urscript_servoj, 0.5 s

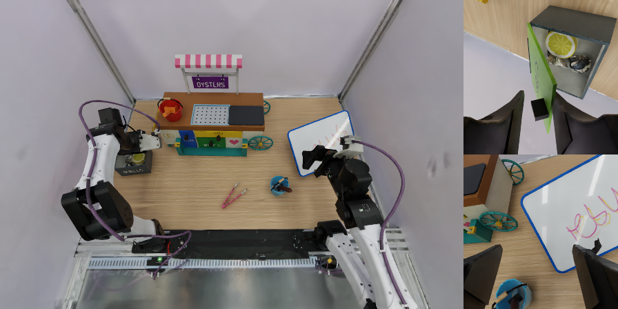R joints 7 28 32 -18 2 17, 253 -274 225, 97 7 -24, 0 -96 -27, 87. L joints 18 85 72 -50 5 100, 345 433 163, 45 4 -89, -89 -10 -46, 31. Camera -116 13 863, 51 2 -86, -1 -100 -2
servoj([0.1157, 0.4911, 0.5605, -0.3224, 0.0419, 0.2954]) # right
rq_move(0) # right
servoj([0.3081, 1.4889, 1.2515, -0.8688, 0.0906, 1.7461]) # left
rq_move(163) # left

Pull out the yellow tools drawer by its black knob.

servoj([0.4569, 1.0670, 0.4579, -0.0168, 0.2792, 1.7821]) # left
rq_move(165) # left
